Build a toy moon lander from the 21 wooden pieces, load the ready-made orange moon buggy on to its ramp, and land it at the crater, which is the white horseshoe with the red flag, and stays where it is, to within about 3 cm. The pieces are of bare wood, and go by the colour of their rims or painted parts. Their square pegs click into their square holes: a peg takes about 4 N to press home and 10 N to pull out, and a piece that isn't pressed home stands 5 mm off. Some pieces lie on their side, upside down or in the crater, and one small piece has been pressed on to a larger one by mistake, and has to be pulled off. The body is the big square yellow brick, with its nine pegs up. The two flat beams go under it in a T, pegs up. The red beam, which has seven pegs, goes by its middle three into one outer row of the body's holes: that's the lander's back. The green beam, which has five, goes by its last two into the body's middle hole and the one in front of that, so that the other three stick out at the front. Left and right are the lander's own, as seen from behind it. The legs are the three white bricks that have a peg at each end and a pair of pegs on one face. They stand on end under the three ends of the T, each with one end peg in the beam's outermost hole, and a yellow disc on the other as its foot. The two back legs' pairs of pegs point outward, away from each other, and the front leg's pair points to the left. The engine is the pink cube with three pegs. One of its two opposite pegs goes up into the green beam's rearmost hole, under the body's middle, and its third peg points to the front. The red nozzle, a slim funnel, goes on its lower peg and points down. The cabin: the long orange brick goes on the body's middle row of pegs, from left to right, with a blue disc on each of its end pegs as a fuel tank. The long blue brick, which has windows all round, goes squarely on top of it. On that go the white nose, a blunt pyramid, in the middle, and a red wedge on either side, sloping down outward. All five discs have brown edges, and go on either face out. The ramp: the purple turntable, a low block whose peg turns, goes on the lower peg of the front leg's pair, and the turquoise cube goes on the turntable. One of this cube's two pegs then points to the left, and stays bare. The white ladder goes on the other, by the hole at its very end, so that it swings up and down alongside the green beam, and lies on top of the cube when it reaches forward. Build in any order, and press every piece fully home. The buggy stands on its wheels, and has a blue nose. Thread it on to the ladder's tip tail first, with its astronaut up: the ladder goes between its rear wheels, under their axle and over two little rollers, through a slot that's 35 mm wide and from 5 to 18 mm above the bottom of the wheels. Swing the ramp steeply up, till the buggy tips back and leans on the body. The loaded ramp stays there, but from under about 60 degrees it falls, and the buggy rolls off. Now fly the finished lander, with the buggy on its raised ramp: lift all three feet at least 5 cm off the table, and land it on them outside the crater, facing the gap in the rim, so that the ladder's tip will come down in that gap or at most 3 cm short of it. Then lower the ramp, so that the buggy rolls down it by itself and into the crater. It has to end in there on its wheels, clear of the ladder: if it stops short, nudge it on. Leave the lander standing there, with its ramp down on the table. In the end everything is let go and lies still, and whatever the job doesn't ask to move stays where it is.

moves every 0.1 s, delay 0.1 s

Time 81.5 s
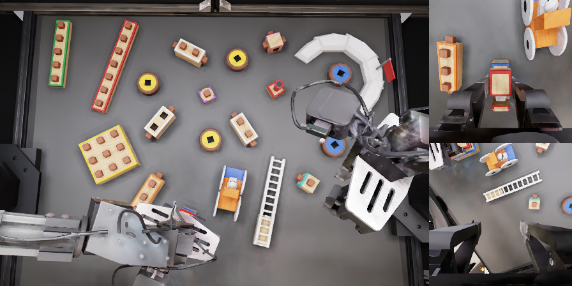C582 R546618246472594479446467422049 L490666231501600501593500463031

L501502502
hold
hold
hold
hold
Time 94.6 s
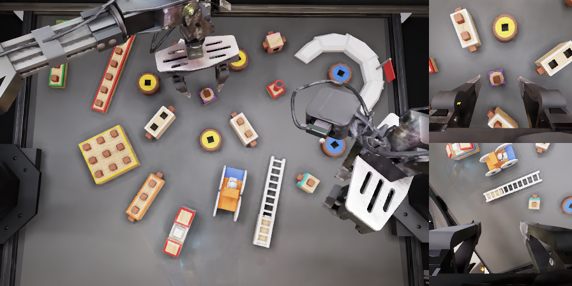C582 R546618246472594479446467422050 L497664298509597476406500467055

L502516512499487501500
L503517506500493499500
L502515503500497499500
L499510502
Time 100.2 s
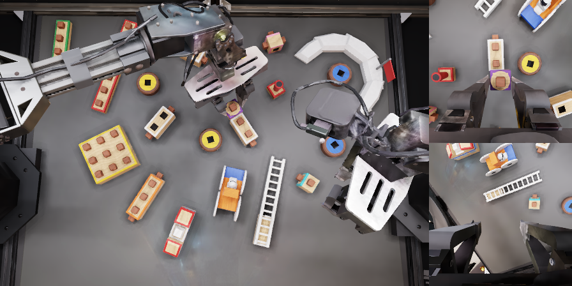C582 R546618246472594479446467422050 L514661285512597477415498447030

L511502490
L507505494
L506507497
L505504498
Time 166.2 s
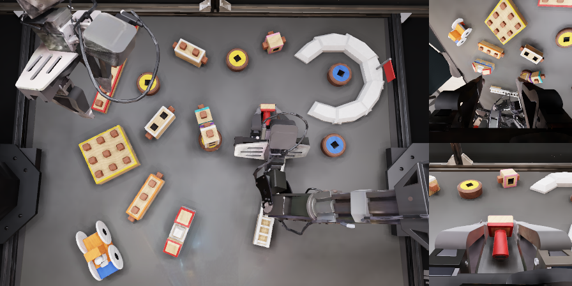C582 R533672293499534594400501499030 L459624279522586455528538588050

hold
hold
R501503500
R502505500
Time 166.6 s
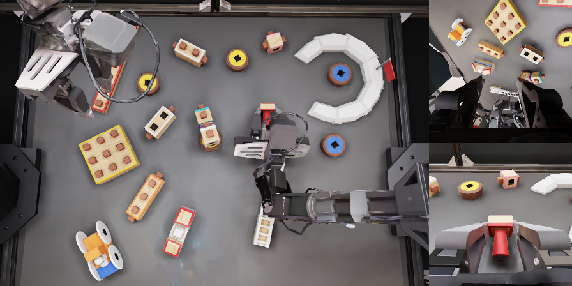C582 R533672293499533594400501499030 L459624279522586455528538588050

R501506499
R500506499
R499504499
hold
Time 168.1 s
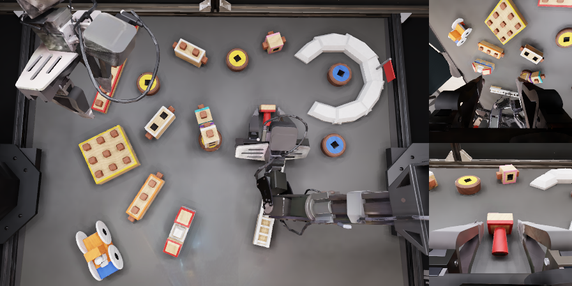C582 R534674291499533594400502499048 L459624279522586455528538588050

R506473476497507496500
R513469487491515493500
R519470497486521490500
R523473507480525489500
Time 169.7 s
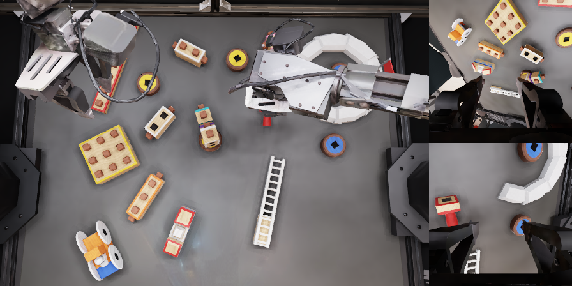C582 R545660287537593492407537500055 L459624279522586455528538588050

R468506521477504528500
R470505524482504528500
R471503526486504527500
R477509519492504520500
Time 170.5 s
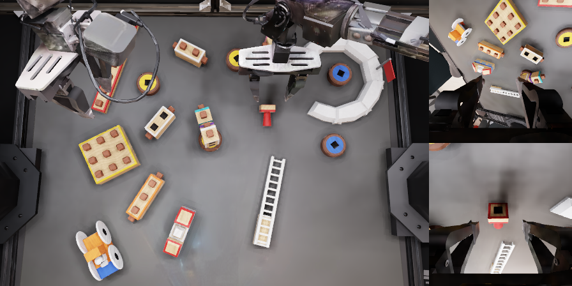C582 R534668294501594467400501498055 L459624279522586455528538588050

R498504502
R497500502
R497499503
R496498503
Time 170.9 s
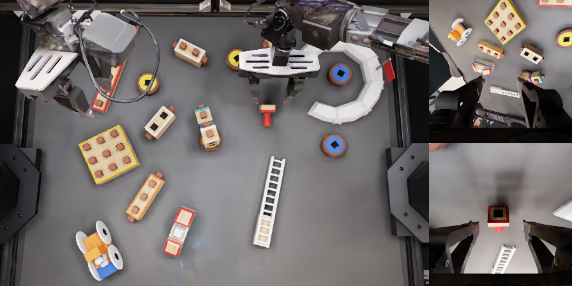C582 R534669294501594467400500499055 L459624279522586455528538588050

R497498503
R498499503
R499499503
R498499502
R498499502
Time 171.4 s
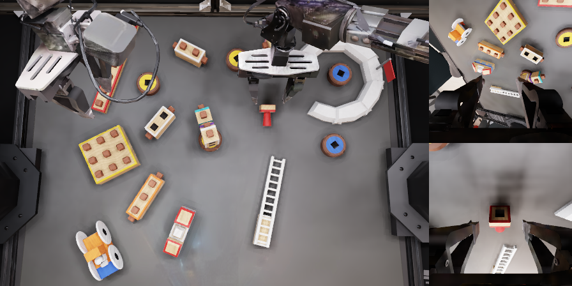C582 R533669294500594467400499499055 L459624279522586455528538588050

R499499502
R500499502
R499499502
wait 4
R500505498
R500510495499499500500
R501513494
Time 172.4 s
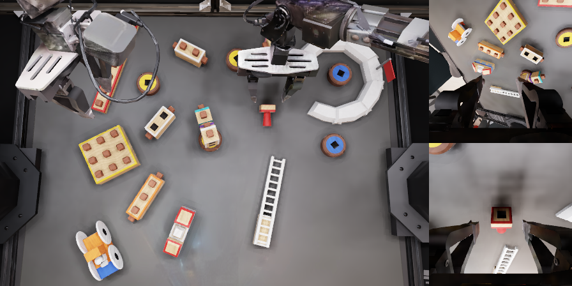C582 R532670295498595468400498499055 L459624279522586455528538588050

R503513492
R503512493
R503512492
R503511492
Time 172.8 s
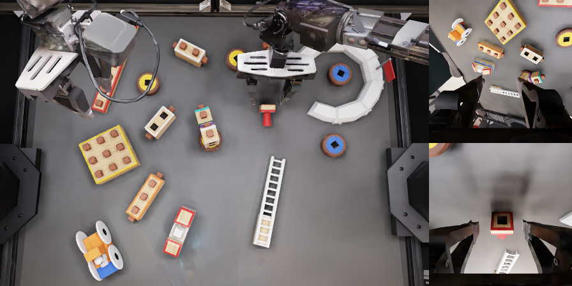C582 R533673294498594467400498499055 L459624279522586455528538588050

R503510492
R502510491
R503507491
R502505492
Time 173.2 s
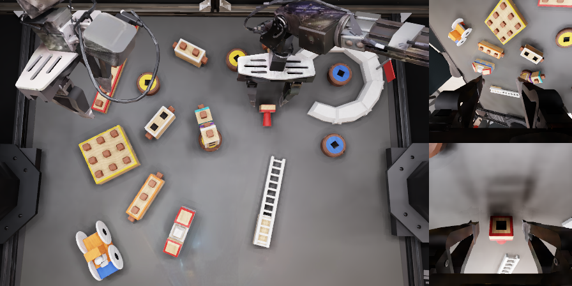C582 R533675294498595467400498500055 L459624279522586455528538588050

R501503492
R502503492
R502504493
R501503492
R501502494
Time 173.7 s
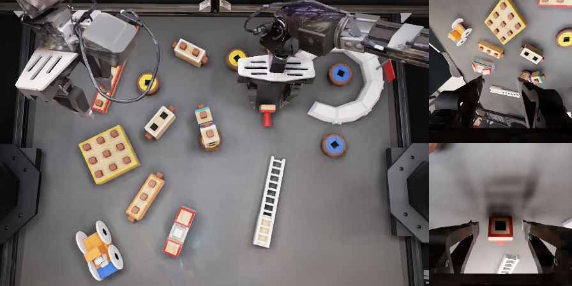C582 R533676293499594467400498499055 L459624279522586455528538588050

R501502496
hold
hold
hold
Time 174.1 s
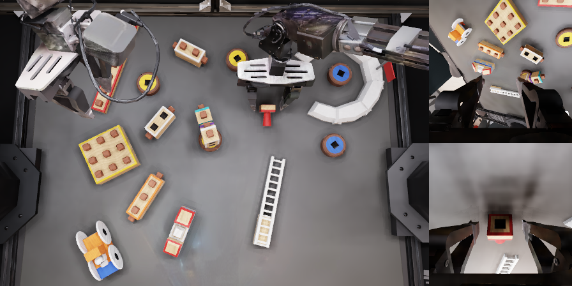C582 R533676292500594466400499498055 L459624279522586455528538588050

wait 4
R500500501501499500460
R500499501501499500460
R500499500500500500460
R500500499500500500470
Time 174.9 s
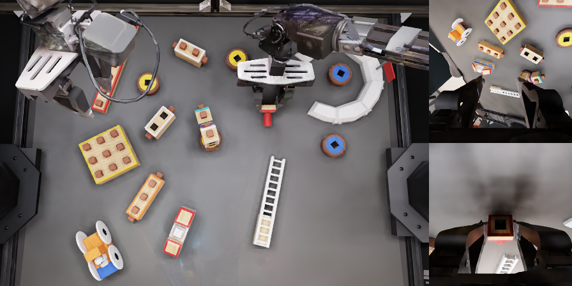C582 R533676292500594467400499498030 L459624279522586455528538588050

R499500499500500500470
R500499500500500500470
R500492500
R499485501
R497472494503498496490
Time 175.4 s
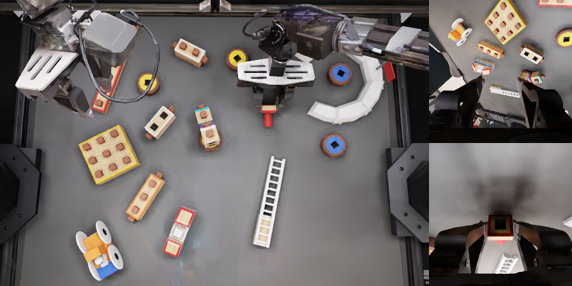C582 R534676291501594465400500497030 L459624279522586455528538588050

R495462488506496492490
R492462475513493486490
R493468466518491480490
R492474464524491479490
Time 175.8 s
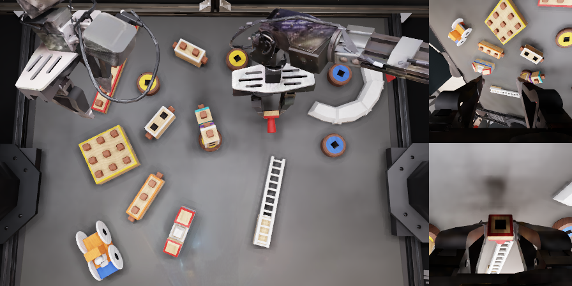C582 R534666283520595477402519493030 L459624279522586455528538588050

R491477466528491481490
R488479471532493486490
R487482474534495489490
R484488475536496494490
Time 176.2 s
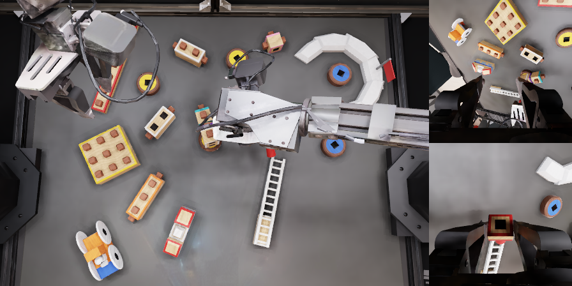C582 R531660271539591515408540496030 L459624279522586455528538588050

R483491474536496498490
R479494473536494504490
R477497471535493508490
R476498469533492512490
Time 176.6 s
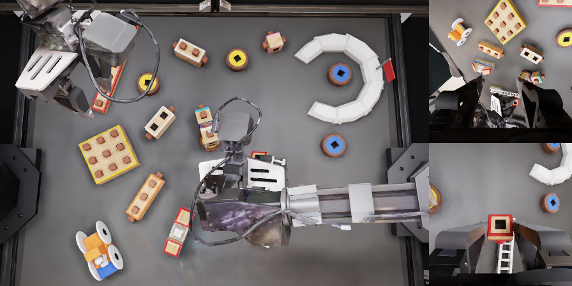C582 R525658260534577553407536508030 L459624279522586455528538588050

R476498467530491515490
R478498469526491516490
R480498470522491516490
R483501474518492514490
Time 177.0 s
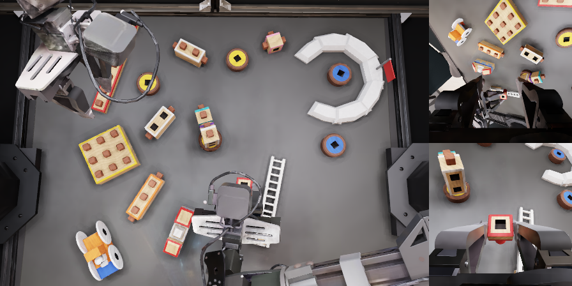C582 R518659247514561578401516505030 L459624279522586455528538588050

R484504477515492513490
R488509485510494510490
R490513489507496508490
R494513496504498505490
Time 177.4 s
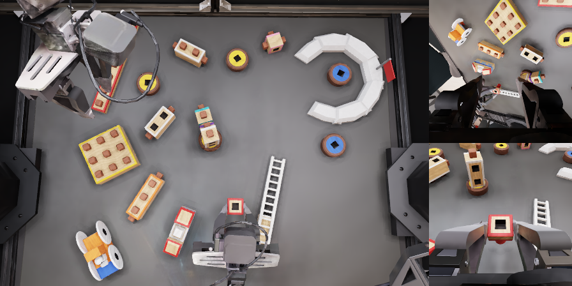C582 R514664239500552585400503498030 L459624279522586455528538588050

R497512501502500503490
R498508503
R499507503
R500503503
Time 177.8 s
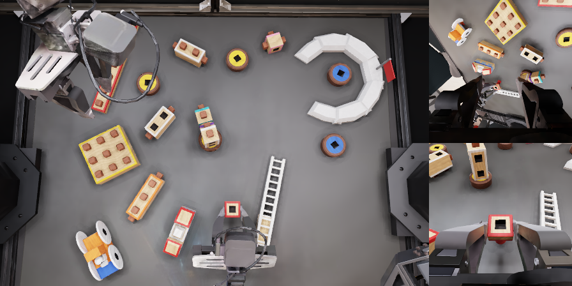C582 R514667239499552586400501498030 L459624279522586455528538588050

R500501503
R499499504
R499499504
R500499503
R500499503
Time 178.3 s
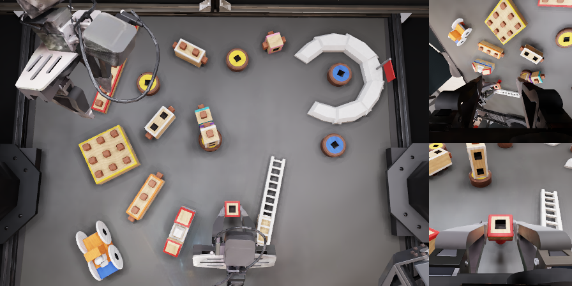C582 R514668239499552586400501498030 L459624279522586455528538588050

R499498503
R500499502
R500500502
hold
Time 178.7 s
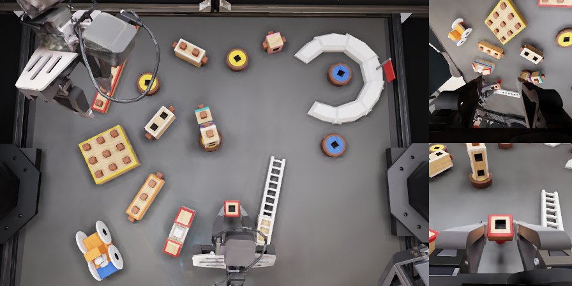C582 R514667239499551586400501498030 L459624279522586455528538588050

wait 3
R500502501
R499503502500500501490
R499505501
R500506501
R500505501
R500502501
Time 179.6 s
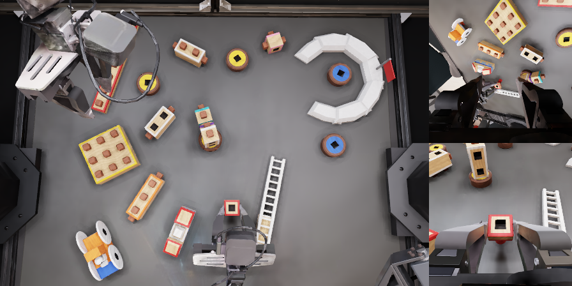C582 R513669239498550586400500498030 L459624279522586455528538588050

hold
R500502501
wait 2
R500500501500500500514
R500500501500500500509
R500500500500500500507
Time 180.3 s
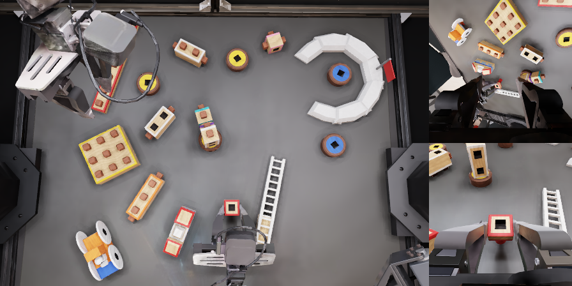C582 R513669239498550586400500498039 L459624279522586455528538588050

hold
hold
hold
R500496495500500500511 L506503505501499499506
R499492489500499500511 L511505508502497499506
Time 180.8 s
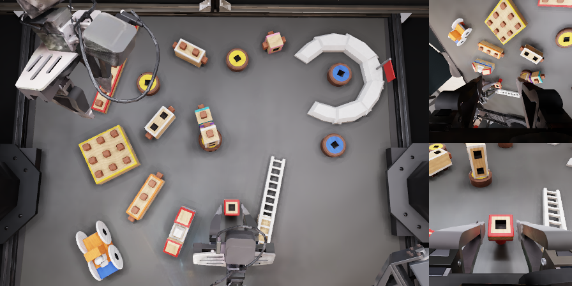C582 R514669240499550586400500498043 L459624279523587455528538588052

R501481479499498498507 L522511516503494498500
R502473469497497496500 L530515521505493497500
R510459465490492490500 L541521527507490495500
R517448467484487485500 L548525532508488494500
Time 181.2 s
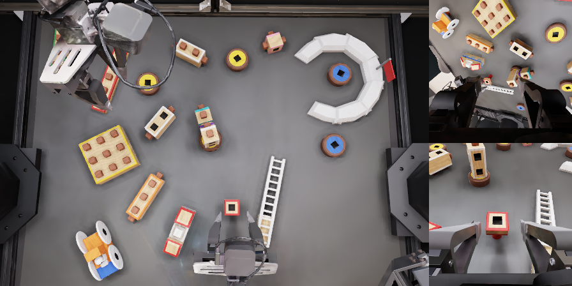C582 R516664233501552585401509495049 L468629286530588463520532592055

R523445475480483483500 L553526535509487493500
R529450483480481482500 L554527536509487493500
R531455488480479483500 L554527536509488493500
R532458489480478484500 L554527536509488492500
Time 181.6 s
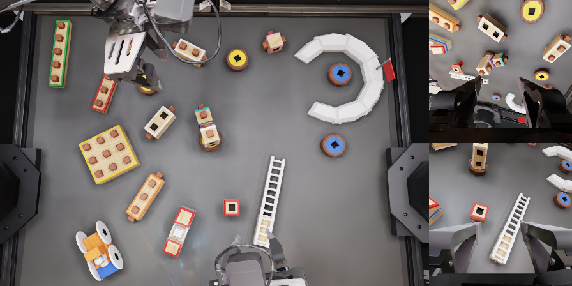C582 R526645228498572570411531466049 L488640301542588480504520598055

R534461490481476486500 L554527536510487491500
R536464491481475487500 L554526536510487490500
R535466491481474489500 L554527535510487490500
R536469491482473490500 L554525535510487489500
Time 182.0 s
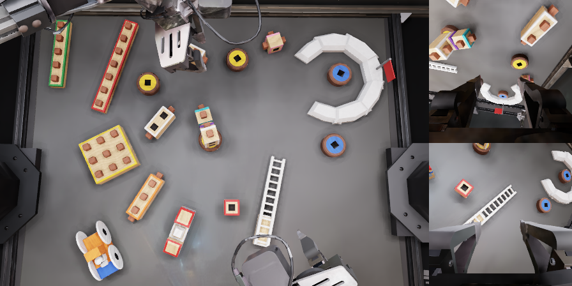C582 R537634226495584554430536438049 L503649313552585495491511599055

R532476492485476493500 L555526534510486488500
R526481493487480495500 L554525533511486486500
R519487494491485497500 L550523528510489487500
R514491494493488498500 L545521523509491488500
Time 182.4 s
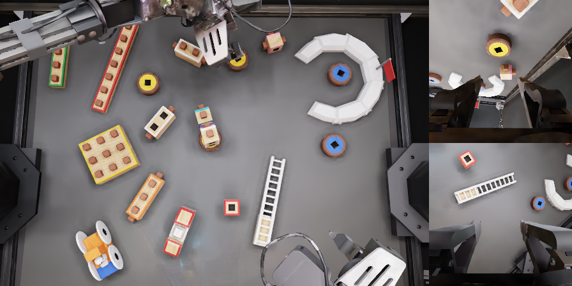C582 R547627226491591540451530418049 L520661325562577514474503597055

R508495494495492499500 L536516517506494492500
R503498494497495500500 L530513511505497494500
R501499495498497500500 L522509506503499497500
R500500495 L517505504503500497500
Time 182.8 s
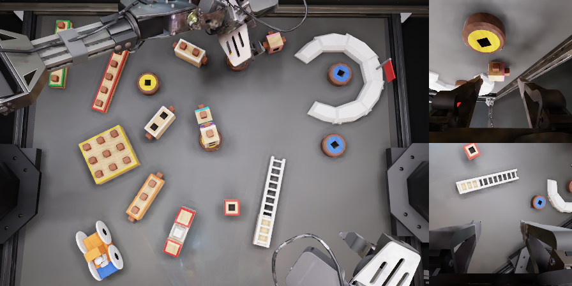C582 R549626226490593536456528415049 L529669330565572521468501595055

R500499495 L512499500
R499500495 L508496500
R499499496 L506492500
R499499497 L506493498
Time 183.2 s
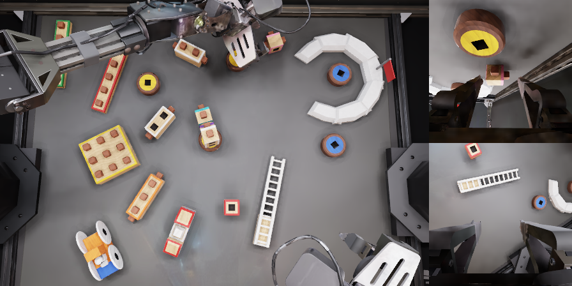C582 R549626225490593535457528414049 L531671331566572522468500595055

R499499498 L506492498
L506491498
L504493498
L502495499
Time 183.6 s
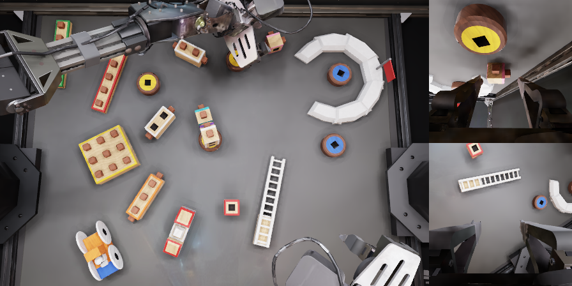C582 R549626225489593535457528414049 L532670330567571522469500595055

L501496500
L500496501
L500496501
L500497501
L500496501
L500496501
L500497501
L500497501
L500497501
L500497501
L501497500
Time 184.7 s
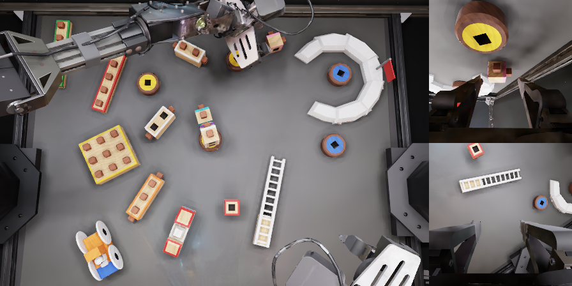C582 R549625225489593535457527414049 L532670330567571522469499595055

L500498501
hold
hold
hold
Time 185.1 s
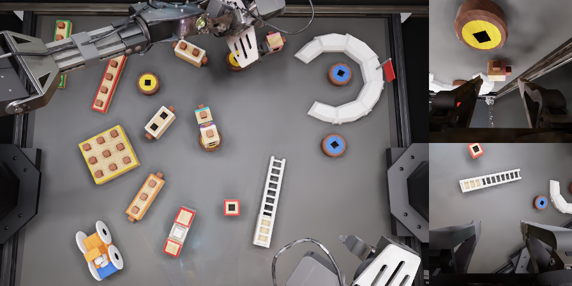C582 R549625225489593535457527414049 L532669331567571523469499595055

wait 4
L503504502
L507508503
L509514502499501501500
L508523501498501502500
L507525499498501503500
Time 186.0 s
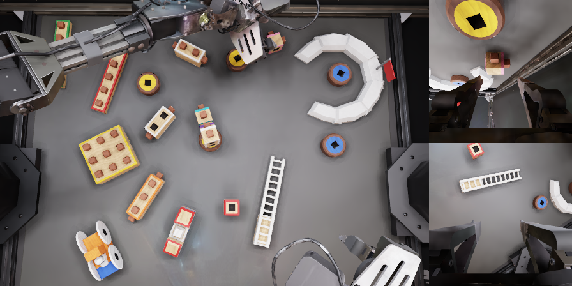C582 R549625225489593535457527414049 L535668332568569523470498595055

L504522499
L503521498
L504522498
L504522498
